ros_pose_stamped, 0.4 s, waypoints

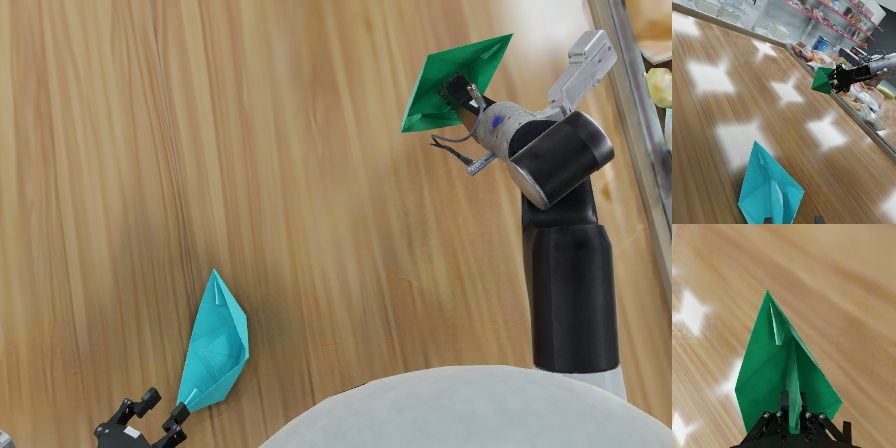R 471 -180 113, 59 16 -79, -68 -42 -59, 7. L 172 216 117, 62 -68 -39, -48 -72 50, 40. Camera 146 25 1055, 21 -4 -98, -19 -98 0
right_pose: {position: {x: 0.4712, y: -0.1799, z: 0.1127}, orientation: {x: -0.813, y: 0.485, z: -0.225, w: 0.232}}
right_gripper: {position: 0.0072}
left_pose: {position: {x: 0.1720, y: 0.2162, z: 0.1169}, orientation: {x: 0.827, y: -0.107, z: 0.419, w: 0.359}}
left_gripper: {position: 0.0399}

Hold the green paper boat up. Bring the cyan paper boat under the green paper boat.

right_pose: {position: {x: 0.4719, y: -0.1807, z: 0.1134}, orientation: {x: -0.813, y: 0.485, z: -0.225, w: 0.231}}
right_gripper: {position: 0.0058}
left_pose: {position: {x: 0.1566, y: 0.2314, z: 0.0929}, orientation: {x: 0.829, y: -0.074, z: 0.408, w: 0.375}}
left_gripper: {position: 0.0409}
